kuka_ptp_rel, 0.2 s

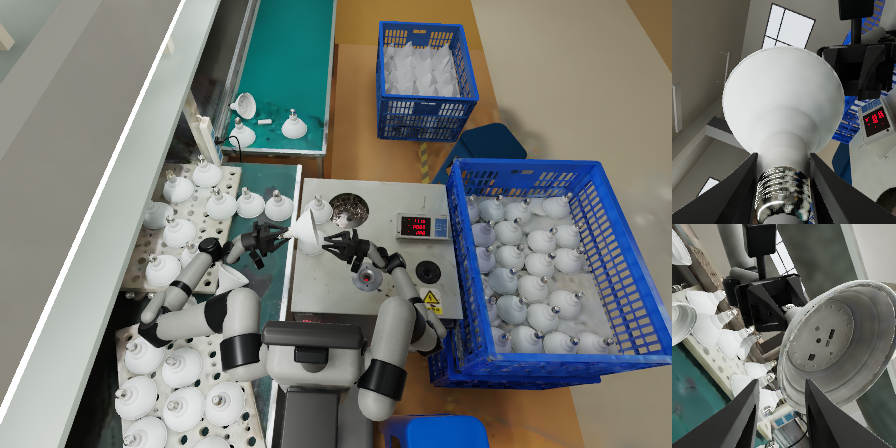R joints -4 30 -20 -95 -4 -71 -42, 384 2 297, -3 98 21, 46 -17 87, 28. L joints -5 64 -16 -109 -21 -65 4, 388 126 337, 22 -96 16, -29 -22 -93, 31. Camera -165 -33 1354, 51 1 -86, 5 -100 2

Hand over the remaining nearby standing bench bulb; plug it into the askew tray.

R: PTP_REL {A1 0.47, A2 -2.77, A3 -0.18, A4 -1.40, A5 -2.77, A6 2.20, A7 0.03}
R: GRIP(30.0)
L: PTP_REL {A1 1.78, A2 -0.92, A3 2.52, A4 -0.37, A5 1.62, A6 -0.39, A7 -2.97}
L: GRIP(19.9)
